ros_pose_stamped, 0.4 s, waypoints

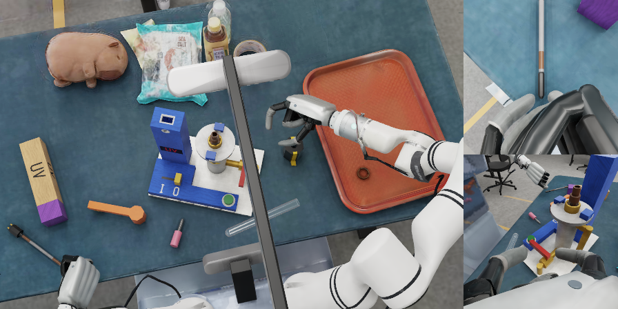R 373 -152 195, -32 84 -44, 93 36 -1, 36, tips 1 94 126, -13 125 152, -14 79 83, -30 81 74, -49 81 77. L 199 384 39, 37 34 -86, 68 -74 0, 15, tips 2 95 116, 26 112 142, 27 71 84, 38 79 72, 51 86 60. Camera -53 46 1417, 31 -7 -95, -22 -98 0
right_pose: {position: {x: 0.3726, y: -0.1524, z: 0.1947}, orientation: {x: -0.483, y: -0.699, z: -0.297, w: 0.436}}
right_gripper: {position: 0.0359}
right_thumb: {thumb_x: 0.0014, thumb_y: 0.0938, thumb_z: 0.1265}
right_index: {index_x: -0.0126, index_y: 0.1255, index_z: 0.1517}
right_middle: {middle_x: -0.0144, middle_y: 0.0787, middle_z: 0.0829}
right_ring: {ring_x: -0.0303, ring_y: 0.0810, ring_z: 0.0740}
right_little: {little_x: -0.0492, little_y: 0.0807, little_z: 0.0768}
left_pose: {position: {x: 0.1987, y: 0.3836, z: 0.0385}, orientation: {x: -0.899, y: -0.351, z: -0.244, w: 0.093}}
left_gripper: {position: 0.0149}
left_thumb: {thumb_x: 0.0024, thumb_y: 0.0951, thumb_z: 0.1163}
left_index: {index_x: 0.0264, index_y: 0.1121, index_z: 0.1424}
left_middle: {middle_x: 0.0273, middle_y: 0.0711, middle_z: 0.0841}
left_ring: {ring_x: 0.0379, ring_y: 0.0793, ring_z: 0.0718}
left_little: {little_x: 0.0512, little_y: 0.0858, little_z: 0.0596}

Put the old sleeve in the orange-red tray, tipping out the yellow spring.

right_pose: {position: {x: 0.3998, y: -0.0451, z: 0.2152}, orientation: {x: -0.434, y: -0.665, z: -0.335, w: 0.506}}
right_gripper: {position: 0.0430}
right_thumb: {thumb_x: 0.0015, thumb_y: 0.0942, thumb_z: 0.1258}
right_index: {index_x: -0.0126, index_y: 0.1253, index_z: 0.1516}
left_pose: {position: {x: 0.1988, y: 0.3839, z: 0.0386}, orientation: {x: -0.899, y: -0.350, z: -0.244, w: 0.094}}
left_gripper: {position: 0.0198}
left_thumb: {thumb_x: 0.0023, thumb_y: 0.0953, thumb_z: 0.1160}
left_index: {index_x: 0.0264, index_y: 0.1115, index_z: 0.1421}
